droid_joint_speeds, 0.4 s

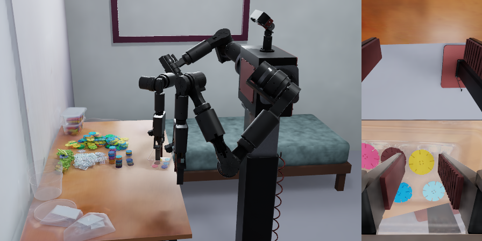R joints -22 89 49 -58 49 98 77, 432 2 23, 3 -1 -100, -26 -97 0, 38. L joints 50 71 -95 -114 -48 141 -50, 383 458 146, 4 -1 -100, 0 -100 1, 86. Camera 514 1776 855, -10 -93 -34, -99 11 0

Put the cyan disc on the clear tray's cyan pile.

[0.05, -0.03, 0.03, -0.05, 0.03, 0.09, 0.02, 0.55, 0.00, 0.00, 0.00, 0.00, 0.00, 0.00, 0.00, 0.00]
